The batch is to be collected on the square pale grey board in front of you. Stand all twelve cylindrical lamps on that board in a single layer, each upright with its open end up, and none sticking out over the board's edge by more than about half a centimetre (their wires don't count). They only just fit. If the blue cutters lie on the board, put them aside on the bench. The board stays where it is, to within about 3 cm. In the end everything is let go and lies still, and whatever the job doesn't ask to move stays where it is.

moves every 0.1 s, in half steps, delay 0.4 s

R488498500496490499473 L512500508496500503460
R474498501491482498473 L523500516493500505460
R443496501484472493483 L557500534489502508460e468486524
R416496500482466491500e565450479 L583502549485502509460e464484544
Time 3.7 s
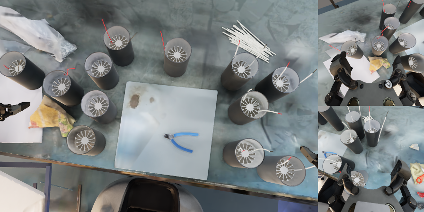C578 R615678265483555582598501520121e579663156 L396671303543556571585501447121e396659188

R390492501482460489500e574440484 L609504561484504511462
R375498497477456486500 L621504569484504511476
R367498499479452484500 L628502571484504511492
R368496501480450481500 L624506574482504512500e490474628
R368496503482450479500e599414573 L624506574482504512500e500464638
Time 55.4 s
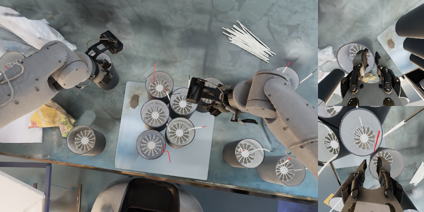C578 R537697299457589515529498596030e604630223 L457702324524594524572499431017e387626253

R586456522499540494507 L502490500
R608470530497544494500 L502482500
R627490535495552493500 L502466502
R631504538495556493500 L505450505
R631522534493556495500 L506450509
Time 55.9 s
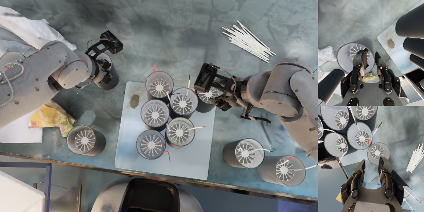C578 R543679301461590522545498589039e608624221 L457702324524594524572499431017e387625253

R628532533493558495500 L506456509e498498498
R617542529493556495500 L505474505e500504498
R602552523493554497500 L507486505
R580552515493548497500 L507492503
R561550509493544497500 L507492505
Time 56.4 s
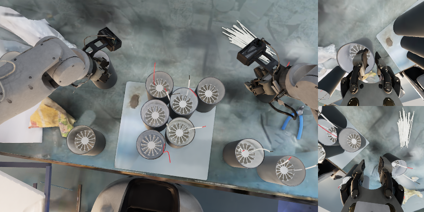C578 R572676310477591533580498559040e612621217 L456696323524594523572499431017e386623253

R537538503493536497500 L507492505
R524532497494528499500 L505492505
R511522496494514499500 L503490506
R507516493496504499500 L505490505
R502512491 L505492505
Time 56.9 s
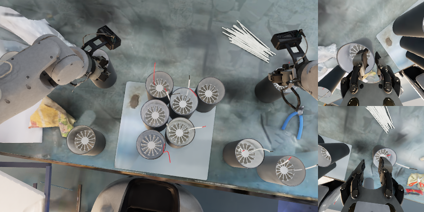C578 R592684316495593537598498519040e611622217 L456694323524594523573499431017e386624252

R504512491 L505492505
R507512493 L503490506
R507512493 L503490506
R507512493 L505492505
R507512493 L505492505
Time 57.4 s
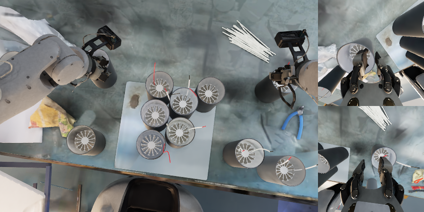C578 R593686316498593536599498510040e610623218 L456694323524594523572499431017e386624252

R507512493 L505490505
R505510493 L505490505
R503506495 L505492505
R501504496 L505492505
L505490505
L505490505
L505492505
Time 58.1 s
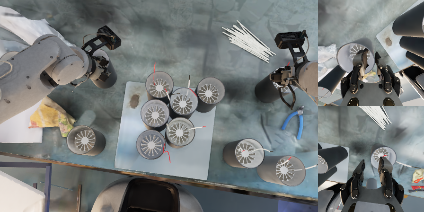C578 R594687316498593536599498510040e610624218 L456694323524594523572499431017e386624252

L505492505
R502516498 L506490497502512500490
R502534498 L506488489502526500490
R504554497 L512486475502538500490
R500562500 L518484468502544500490
R498552498498500500487 L532482453502550498490
R496536499498500500487 L536482444502554498490
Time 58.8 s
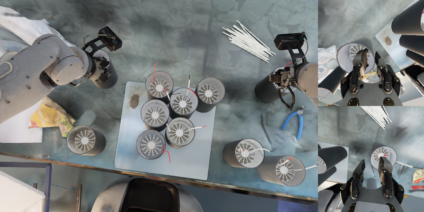C578 R594689315499594535599498510040e610624218 L457694322525594522568499427017e386624252

R496516503500500500465 L543486439502556498490
R498506502500500500471 L547490438504554499490
R498502502500500502484 L548500444504546497490e513518504
R498502502500500502485 L549508450502542498490e520524506
R498500500500500500485 L545522461500526498490
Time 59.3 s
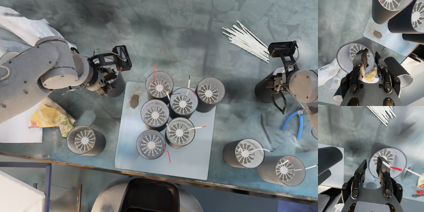C578 R595700315499594535600498510023e608628218 L462692310532594508530498405017e384622252

L547528469500514498490
L536526475
R498498502 L526520485
R498490502 L514508497
R498482500 L508500499
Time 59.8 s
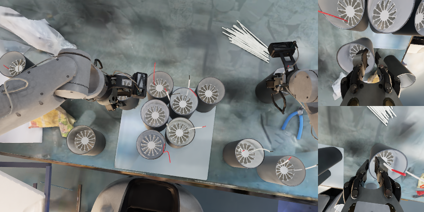C578 R595701315499594535600498510016e608628218 L473696297533594498497499400017e387626253

R498466502 L507494503
R500450508 L505494503
R500448512 L505494503
R500454512 L506494501
R501472508 L506494501
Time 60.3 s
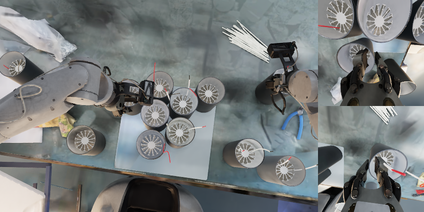C578 R594700313499594533599498510016e608627218 L476700294533594497495499400017e390628253

R501482508 L506494501
R501488508 L506494501
R500488508 L506494501
R500488508 L504494501
R500488508 L503494504
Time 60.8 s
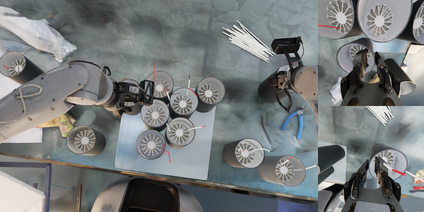C578 R594693314499594533599497510016e609625218 L476700295533594497495499400017e390628253

R500488508 L503496504
R500488508 L503496504
R499490506 L502496502
R501494504 L502496502
L502496502
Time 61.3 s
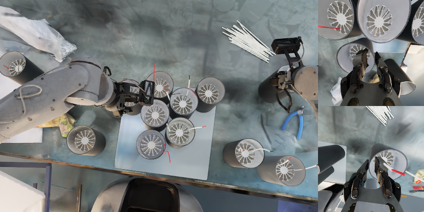C578 R595693314499594533599498510016e609625218 L477700294534594497495499400017e390628253

L500498502
L500498502
R495496493502490500490 L510502498
R487494484502480500490 L517508493
R469494465500470500490 L513510493
R456496449498464500490 L503512495
R436498431498456500490 L498508498500500500506
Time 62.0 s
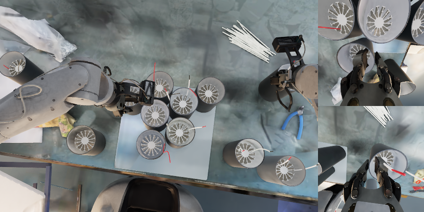C578 R594692314498594534599498511016e610625217 L477699294534594497495499400017e390628253

R427498418500452500490 L498506498
R420502411500448500490 L500504498500500500514
R422504411498448500490 L500502498500500500513
R423506415498448498490 L498488498500500502510
R423506417500446498490 L496476499
